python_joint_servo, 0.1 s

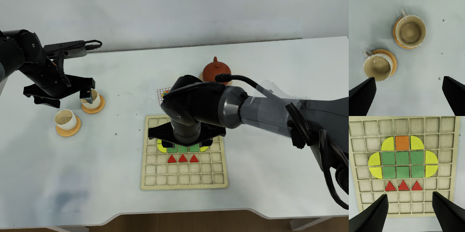R joints 60 115 -84 -10 57 53, 287 -2 89, 14 1 -99, -1 -100 -2, 59. L joints 8 108 -83 -2 59 -8, 411 289 120, 17 -2 -98, 6 -100 3, 83. Camera 20 -2 630, 54 4 -84, -3 -100 -7
right.servo_j([1.046, 2.002, -1.474, -0.182, 0.999, 0.923])
right.gripper.move(0.059)
left.servo_j([0.144, 1.890, -1.446, -0.038, 1.024, -0.143])
left.gripper.move(0.083)

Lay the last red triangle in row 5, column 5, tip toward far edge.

right.servo_j([1.054, 2.010, -1.512, -0.177, 1.029, 0.787])
right.gripper.move(0.060)
left.gripper.move(0.084)
